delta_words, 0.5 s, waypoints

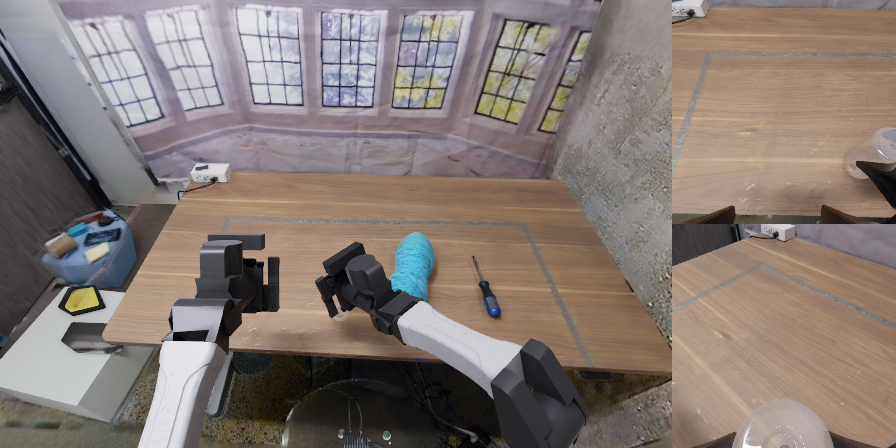R -10 714 447, -54 50 68, 79 0 62, 74. L -176 594 366, 3 65 76, 100 0 -4, 74. Camera 842, -1 72 69, 100 2 0

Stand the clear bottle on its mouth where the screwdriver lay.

R right 28 up 22 near 35 tipnear 1 L tipaway 0 close 1
